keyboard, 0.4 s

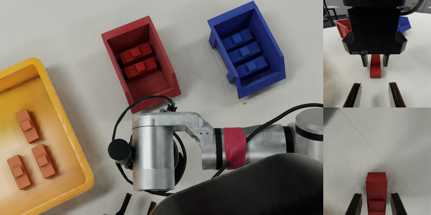R -16 974 81, -1 100 0, 94 1 -33, 42. L -45 951 -2, 31 29 90, 94 1 -33, 41. Camera 1000, 0 98 20, 100 0 0

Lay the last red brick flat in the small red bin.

R> f1 x34
